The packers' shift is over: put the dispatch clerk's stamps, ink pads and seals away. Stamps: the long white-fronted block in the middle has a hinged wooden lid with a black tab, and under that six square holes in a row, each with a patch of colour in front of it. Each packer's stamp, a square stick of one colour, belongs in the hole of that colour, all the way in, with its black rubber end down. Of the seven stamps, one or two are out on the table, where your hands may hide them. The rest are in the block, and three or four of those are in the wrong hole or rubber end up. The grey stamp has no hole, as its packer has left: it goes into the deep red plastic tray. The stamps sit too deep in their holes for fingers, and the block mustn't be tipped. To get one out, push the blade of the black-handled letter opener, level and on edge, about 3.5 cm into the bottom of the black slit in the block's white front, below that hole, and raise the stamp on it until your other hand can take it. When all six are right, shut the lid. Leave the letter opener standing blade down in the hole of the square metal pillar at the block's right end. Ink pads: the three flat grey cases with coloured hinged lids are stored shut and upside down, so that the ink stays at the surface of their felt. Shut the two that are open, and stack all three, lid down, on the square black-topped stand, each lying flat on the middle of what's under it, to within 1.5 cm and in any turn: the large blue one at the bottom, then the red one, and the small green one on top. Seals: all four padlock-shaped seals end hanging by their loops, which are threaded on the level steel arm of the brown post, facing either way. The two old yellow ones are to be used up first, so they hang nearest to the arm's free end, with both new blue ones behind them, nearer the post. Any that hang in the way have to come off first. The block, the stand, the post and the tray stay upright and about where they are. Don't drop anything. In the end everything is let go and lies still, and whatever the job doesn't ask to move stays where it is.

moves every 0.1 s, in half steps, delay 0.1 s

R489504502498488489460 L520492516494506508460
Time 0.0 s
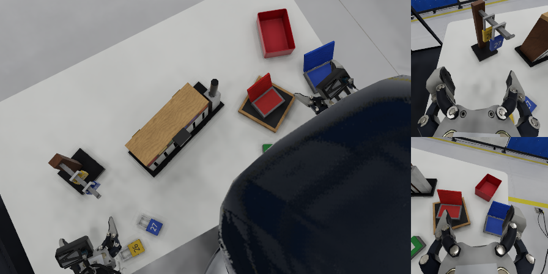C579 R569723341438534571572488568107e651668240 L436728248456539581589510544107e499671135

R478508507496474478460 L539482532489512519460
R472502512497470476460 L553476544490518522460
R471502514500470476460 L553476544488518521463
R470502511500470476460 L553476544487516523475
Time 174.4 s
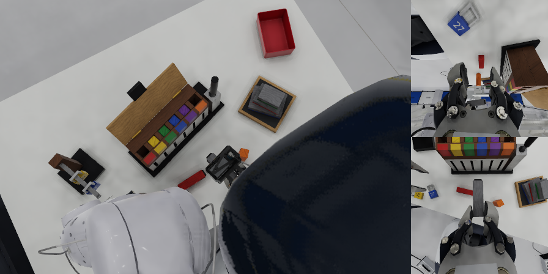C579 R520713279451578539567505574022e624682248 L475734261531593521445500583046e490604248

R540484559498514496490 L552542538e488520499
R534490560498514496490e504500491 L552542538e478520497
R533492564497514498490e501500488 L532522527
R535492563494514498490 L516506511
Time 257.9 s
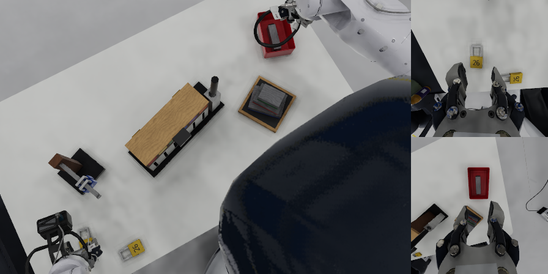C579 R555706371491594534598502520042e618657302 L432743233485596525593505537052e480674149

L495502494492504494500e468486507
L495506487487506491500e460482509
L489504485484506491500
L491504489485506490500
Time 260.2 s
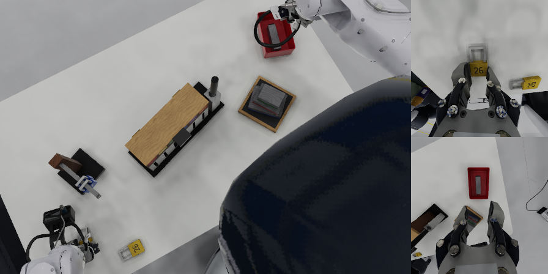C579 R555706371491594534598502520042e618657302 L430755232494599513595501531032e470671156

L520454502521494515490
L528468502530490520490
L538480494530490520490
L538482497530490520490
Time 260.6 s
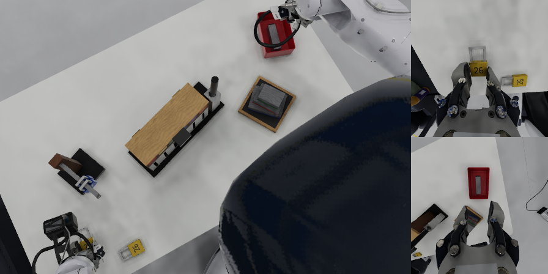C579 R555706371491594534598502520042e618657302 L434747233481594529592508537032e476669145

L538482502528490519490
L537482503529488518490
L530482509531488519490
L528482509530488520490
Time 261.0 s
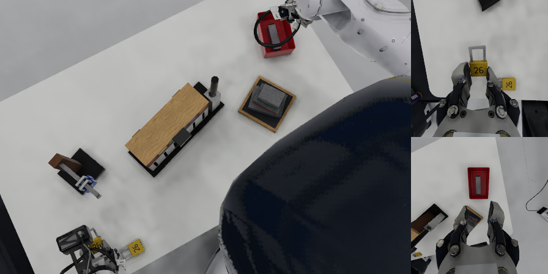C579 R555706371491594534598502520042e618657302 L440743234464581546587513547032e488668135

L527482514529490518490
L528486519529490518490
L522486520528488519490
L526490518529488518490
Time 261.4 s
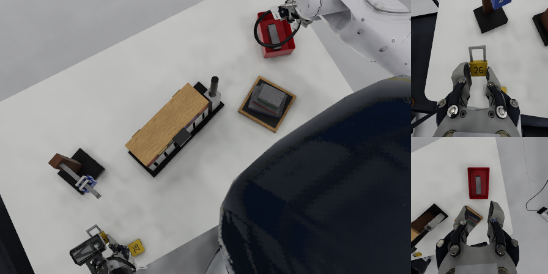C579 R555706371491594534598502520042e618657302 L443738239448561559581515557032e500669132

L524488519529488518490
L524490519528488519490
L518488527528490519490
L514488532529490518490
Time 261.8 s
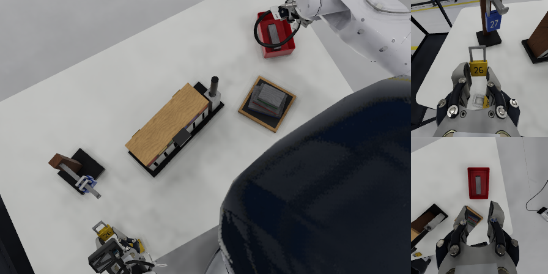C579 R555706371491594534598502520042e618657302 L447733243435538566574513566032e511672136

L509486536530488520490
L507488539528488519490
L507490539526490515490
L503492534523490513490
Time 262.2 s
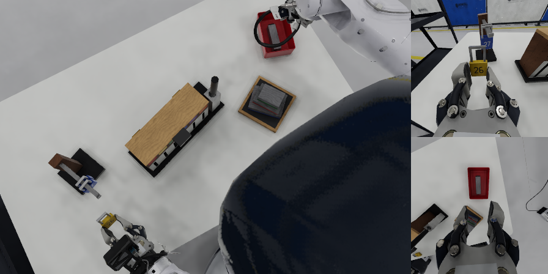C579 R555706371491594534598502520042e618657302 L448729251426512566567508574032e517678147

L502496528516492511490
L501500516508496506490
L499500512507496505490
L501496513510496507490
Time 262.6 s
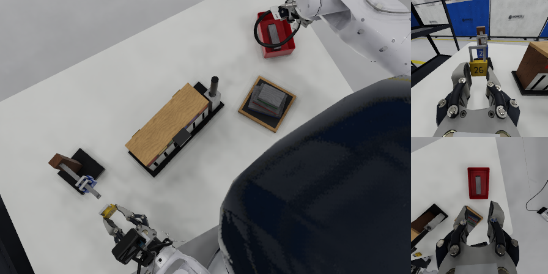C579 R555706371491594534598502520042e618657302 L449727256423498563563505577032e519681156

L500496514511496505490
L498498511509496504490
L498496513508496506490
L498496513508496506490
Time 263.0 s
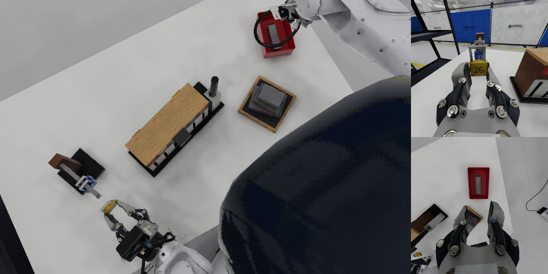C579 R555706371491594534598502520042e618657302 L449726259422491561561503579032e519683161

L499498509506496502490
hold
hold
hold
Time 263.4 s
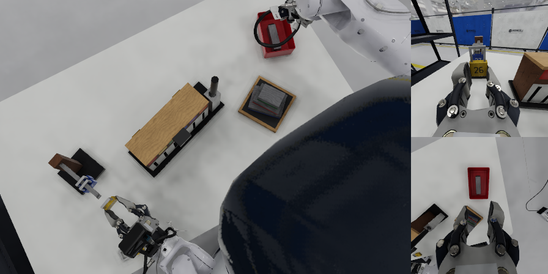C579 R555706371491594534598502520042e618657302 L449725261421487560560501580032e519684165

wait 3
L484502509
L469504520
L463500525
L467500523
L478500514
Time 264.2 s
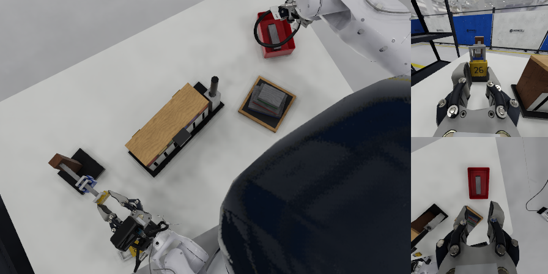C579 R555706371491594534598502520042e618657302 L444726264420488559560500580032e517685168

L482500512
L482502512
L480500511
L484502509
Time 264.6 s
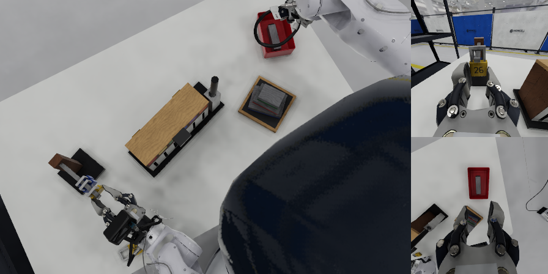C579 R555706371491594534598502520042e618657302 L440726267420487559560500580032e514685171

L489502505
L494506501
L496512499
L497516501
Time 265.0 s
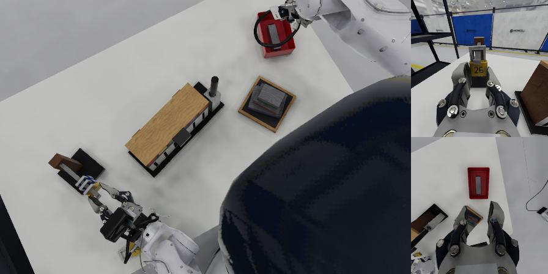C579 R555706371491594534598502520042e618657302 L439726268420487559560500580032e513685173

L497512501
L500506500499500502522
L500502500499500502522
L500502500500500500519
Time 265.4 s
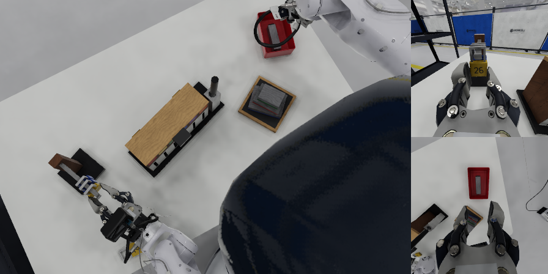C579 R555706371491594534598502520042e618657302 L438728268421487559560501580039e512686175

L500500500500500500508
hold
hold
hold
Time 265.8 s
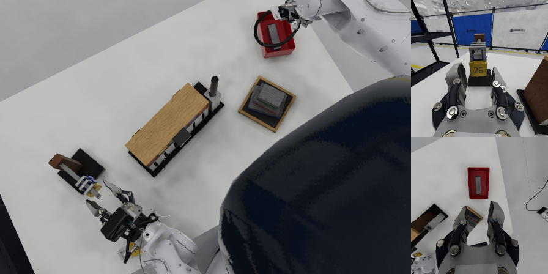C579 R555706371491594534598502520042e618657302 L438728268421487559560501580052e512686174

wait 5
L523500484
L543502469
L551506462495502494500
L548506462491502489500
L533504467485504483500
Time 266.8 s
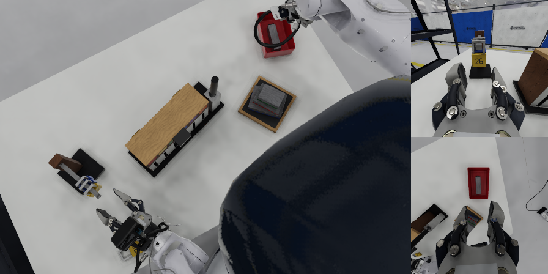C579 R555706371491594534598502520042e618657302 L447729261420493560560501580052e517684165

L519508472477504477500
L514502476477504477500
L516502480478504475500
L515502479477504474500
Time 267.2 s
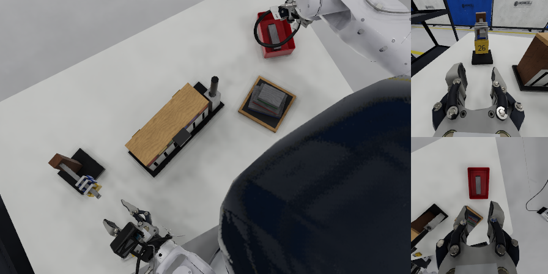C579 R555706371491594534598502520042e618657302 L450732256422516561562504578052e520680154

L513502477477506474500
L513502477477506477500
L513502477477504477500
L515504479477504474500
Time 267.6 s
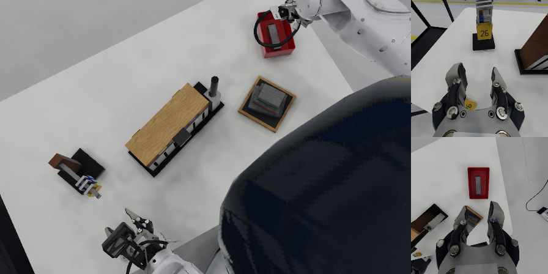C579 R555706371491594534598502520042e618657302 L453735250431545556565506576052e517677144

L512502479477504474500
L511502481477504477500
L509502480477504477500
L508502478477504474500
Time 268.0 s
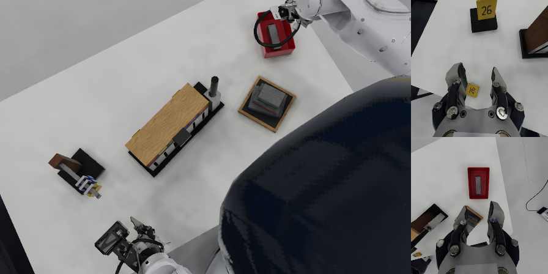C579 R555706371491594534598502520042e618657302 L456737245442565549568506573052e512675141

L506502480478504475500
L505502482477504477500
L506504480475504476500
L505502482478504475500
